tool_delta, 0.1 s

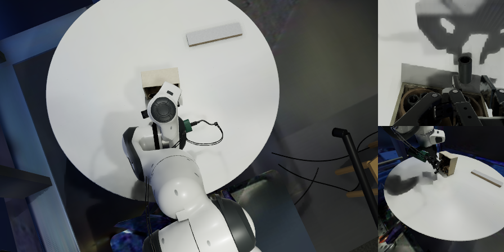R -107 1168 373, -11 94 32, -94 0 -34, 30. Camera 1212, 0 97 25, 100 0 0

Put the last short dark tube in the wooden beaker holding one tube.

R505499506500497500499
